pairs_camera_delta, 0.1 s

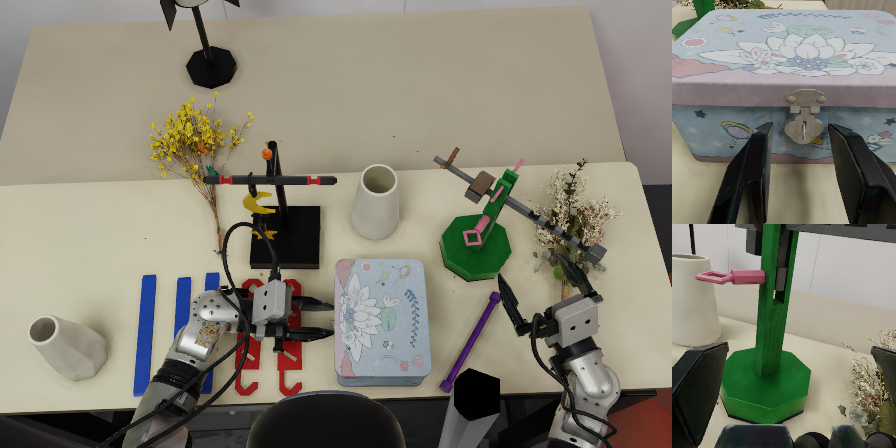R 273 63 812, -34 -84 43, 93 -36 3, 82. L -11 140 849, 98 8 18, 1 89 -46, 30. Camera 864, -1 -46 -89

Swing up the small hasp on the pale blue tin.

R: position x=+0 y=+0 z=+0 | L: position x=+1 y=+2 z=+0 rotation rx=-0.1 ry=+0.3 rz=+0.4 grip=-14
